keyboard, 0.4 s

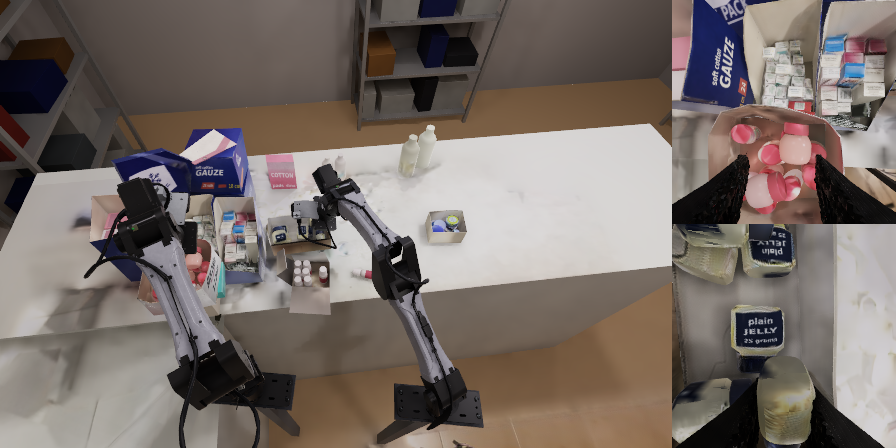R -59 914 636, -38 90 23, -7 -28 96, 28. L -347 680 425, -20 85 48, 98 17 11, 49. Camera 967, 1 82 57, 100 -1 0

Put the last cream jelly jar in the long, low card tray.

R> x28 L> d2 f1 e1 x1
